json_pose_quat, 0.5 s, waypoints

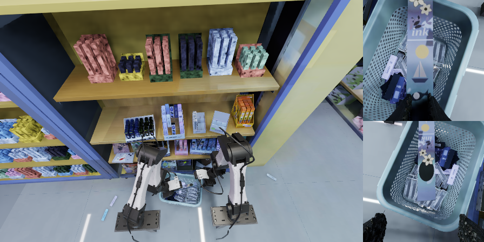R 206 -106 332, -10 58 -81, 99 16 -1, 65. L 181 61 286, 10 -54 -84, -98 -18 -1, 15. Camera -103 1 1325, 63 -1 -78, -4 -100 -3
{"right": {"position": [0.206, -0.106, 0.332], "rotation": [0.239, -0.617, -0.724, -0.196], "gripper": 0.065}, "left": {"position": [0.181, 0.061, 0.286], "rotation": [0.180, 0.735, -0.616, 0.220], "gripper": 0.015}}

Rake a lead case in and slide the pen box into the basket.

{"right": {"position": [0.203, -0.095, 0.318], "rotation": [0.256, -0.615, -0.719, -0.198], "gripper": 0.060}, "left": {"position": [0.180, 0.061, 0.287], "rotation": [0.182, 0.735, -0.615, 0.219], "gripper": 0.000}}
